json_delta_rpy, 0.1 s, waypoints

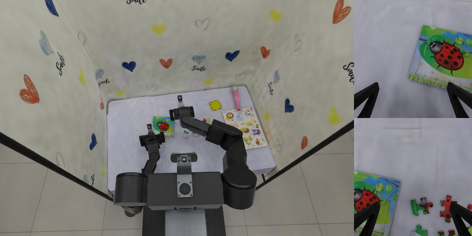R 525 -10 99, 46 7 -89, 14 -99 0, 99. L 404 176 57, 70 12 -70, 17 -99 0, 99. Camera -158 18 1271, 49 0 -87, -4 -100 -2

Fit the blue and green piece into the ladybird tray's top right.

{"done": true}
